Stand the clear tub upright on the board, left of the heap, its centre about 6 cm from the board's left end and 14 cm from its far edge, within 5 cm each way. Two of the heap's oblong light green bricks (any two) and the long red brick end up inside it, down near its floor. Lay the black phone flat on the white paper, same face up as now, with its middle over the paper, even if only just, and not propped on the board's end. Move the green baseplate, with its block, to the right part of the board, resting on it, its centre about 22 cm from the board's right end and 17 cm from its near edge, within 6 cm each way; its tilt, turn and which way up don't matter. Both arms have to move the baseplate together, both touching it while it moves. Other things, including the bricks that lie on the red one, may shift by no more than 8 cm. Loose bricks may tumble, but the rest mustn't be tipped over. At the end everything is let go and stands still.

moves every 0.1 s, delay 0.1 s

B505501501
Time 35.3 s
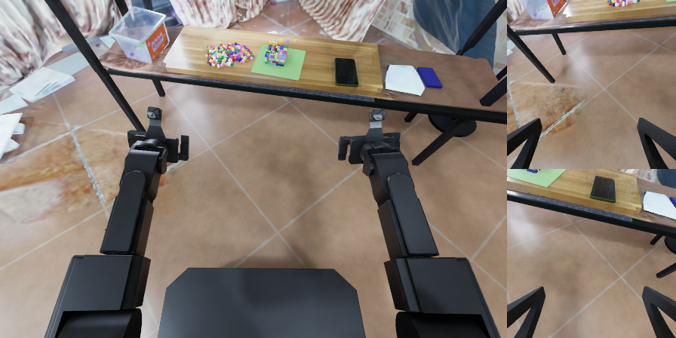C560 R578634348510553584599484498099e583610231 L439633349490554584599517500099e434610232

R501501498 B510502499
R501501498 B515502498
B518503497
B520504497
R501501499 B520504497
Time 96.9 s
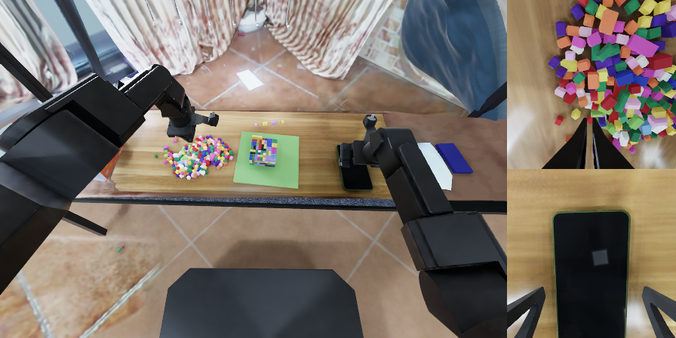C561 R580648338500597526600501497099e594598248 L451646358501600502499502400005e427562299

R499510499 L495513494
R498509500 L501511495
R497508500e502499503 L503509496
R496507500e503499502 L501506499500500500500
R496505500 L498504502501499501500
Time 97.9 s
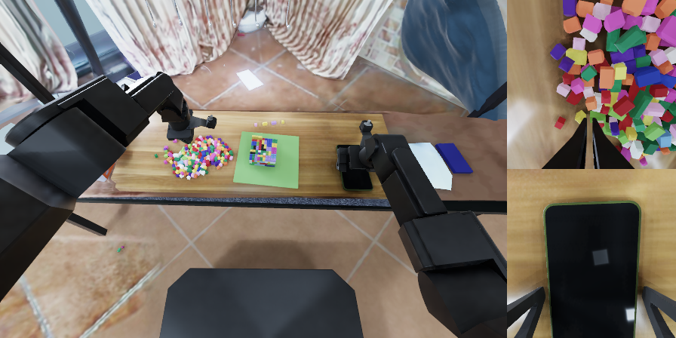C561 R580653338500597525600501497099e594598248 L448650362499600507504507400005e430561300

R499501502 L498502509503498500500
L499502508503499500500
L498502506503499501500
L499502505503500501500
L501502505
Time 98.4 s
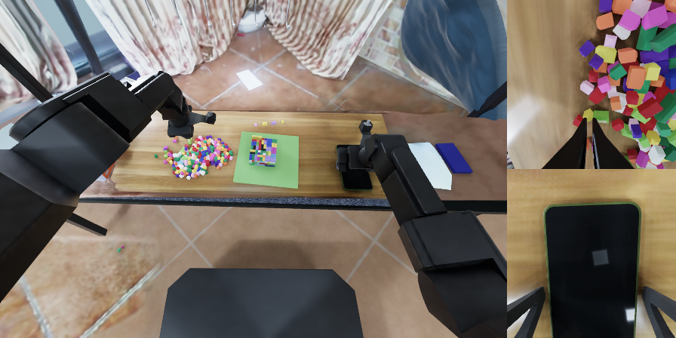C561 R580653338500597525600501497099e594598249 L448650366499599514507514401005e432560301

L501502501
L500501499
L502501496499500499500
Re505498501 L501502493497500499500
Re506498501 L503502492497500498500
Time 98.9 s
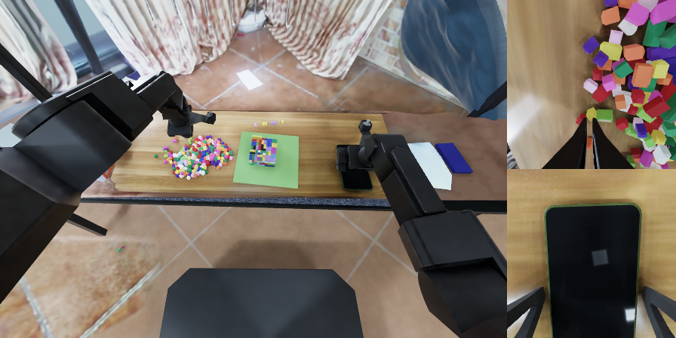C561 R579653338500597525600501497099e594598249 L447650366498599512505513401005e432560302

L501502493
L502500495
L501499495e493502497
L499498494e491503496
L492497495498502502500
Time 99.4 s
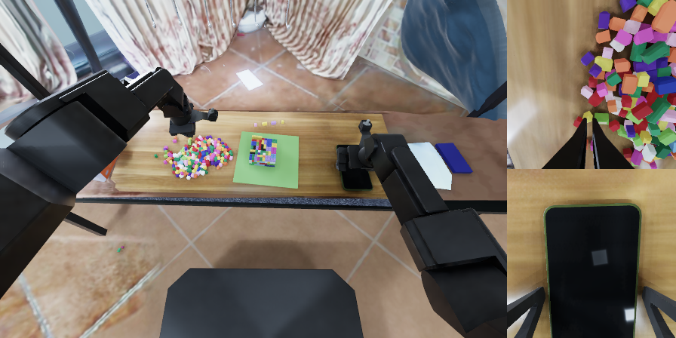C561 R580653338500597525600500497099e595597249 L449648365498599511506511401005e430560301

L498495497
L499495498e492506495
L500493501
L500494501
L498496498
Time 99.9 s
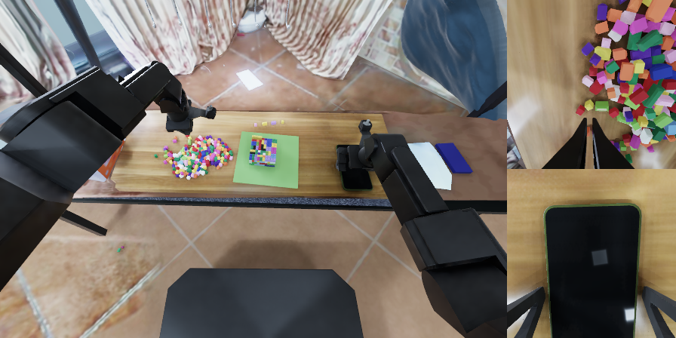C561 R580653338500597525600501497099e595597249 L449644365498599510505510401005e429560300

L498498498
L498500498
L499502497
L499503497
L499503497
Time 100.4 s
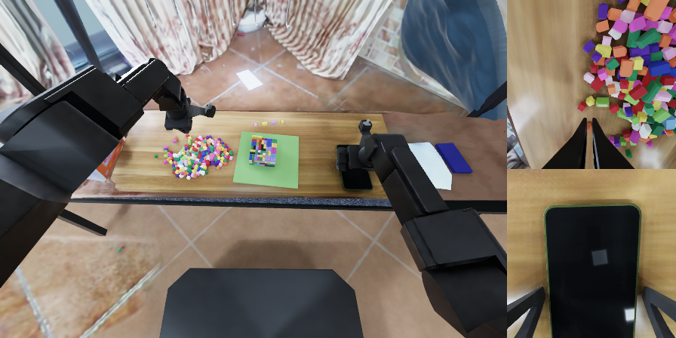C561 R580653338500597525600501497099e595597249 L448643365498599510505510401005e428560300

L499503497
L499503497
L499504497
L500504497
L500502498
hold
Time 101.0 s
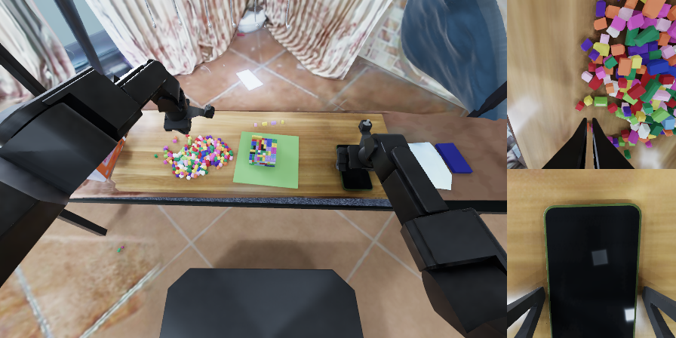C561 R580653338500597525600501497099e595597249 L448643365499600510506510401005e427560300

hold
hold
hold
L500501500500493500513
L500501500500486500513
L503502499500478498508
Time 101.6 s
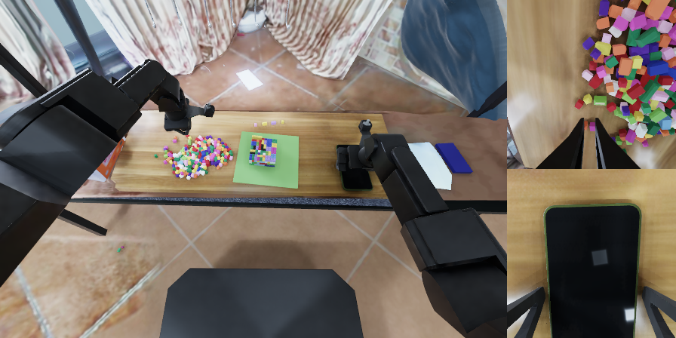C561 R580653338500597525600501497099e595597249 L447643365497599510516510402017e427563297

L505503498499473497500
L508503498499472496500
L513502499499472496500
L517500500500472495500
L516500501500472496500
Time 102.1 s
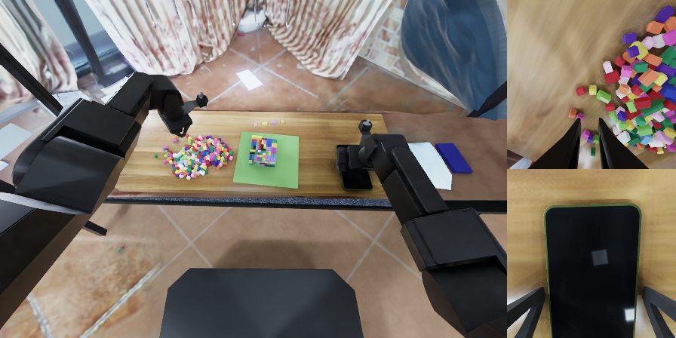C561 R580653338500597525600501497099e595597249 L445643364495600506562508422018e426573291

L513500500500472496500
L514500501500472496500
L513500501500473497500
L514501500500473497500
L513500500500472496500
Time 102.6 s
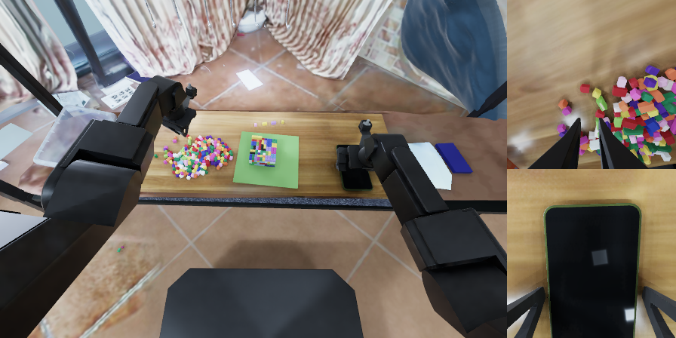C561 R580653338500597525600501497099e595597249 L446643364496600503596505472018e432581286

L513501499499472496500
L511501500499478498500
L511501501499483499500
L509506500499491499500
L509511500
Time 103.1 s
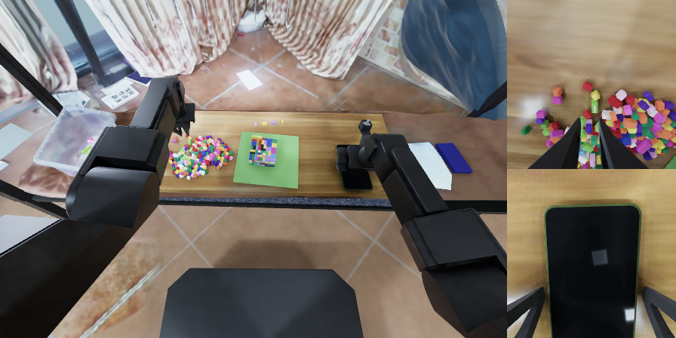C561 R580653338500597525600501497099e595597249 L448643363499600501599501510018e438584285

L506510499
L507505499
L508500502
L507499503
L508499503
L507499503
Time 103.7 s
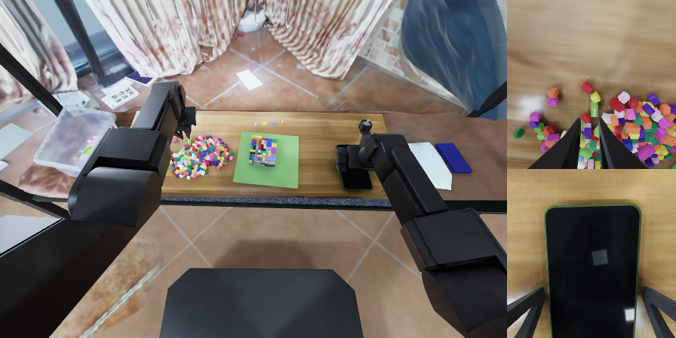C561 R580653338500597525600501497099e595597249 L448646362499600500599501511018e439584285

L506499503
L502498503
hold
hold
hold
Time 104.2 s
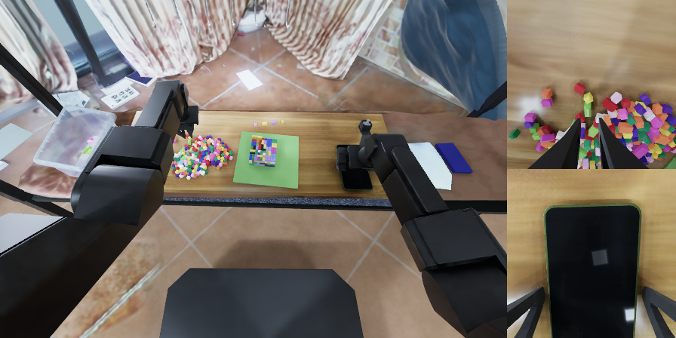C561 R580653338500597525600501497099e595597249 L449646363499600500600501510018e440584286

hold
L498505501
L496510501
L497513499
L498514497
L500512497
L501510499
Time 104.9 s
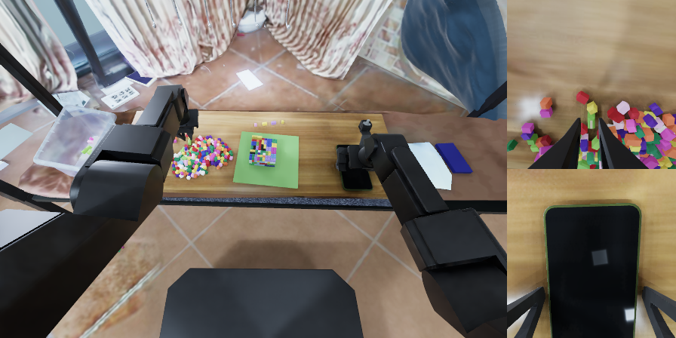C561 R580653338500597525600501497099e595597249 L448650363499600500600501510018e440583287

L502508500
L502506499
R500502499500500500495 L502505499500500499495
R500502499500499500495 L502504499500499499495
R500501500500500500492 L502502499500499499493
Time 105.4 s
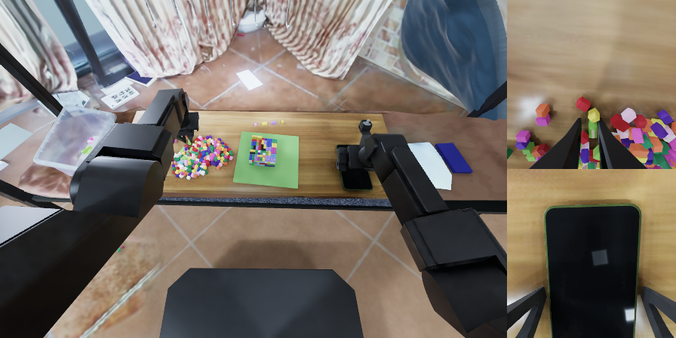C561 R579653338500597526600501498094e595597249 L448653363499600500600501510013e440582288

R501500500500500500492 L502501500500500499494
R500501500500500500492 L502501500500500500495
R501500500500500500492 L502500500
R501499500500500500492e506498502 L502498500
R501497500500500500495e506497502 L502495501
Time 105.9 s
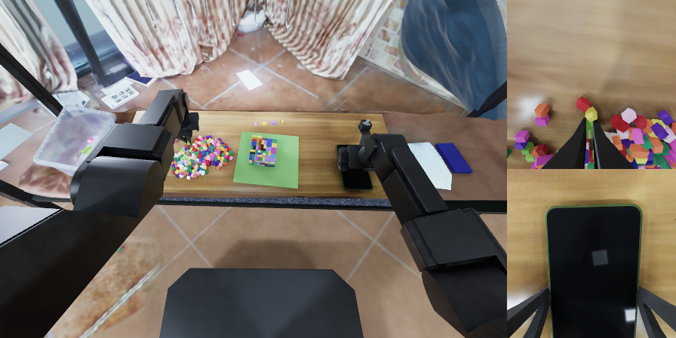C561 R579653338499597526600502497086e595597249 L448653363499600500599501510006e440582288

R501493500500499499506 L501490501
R501489500 L501486501
R501484502 L500486500
R502480503 L498488497
R502480504 L496488496
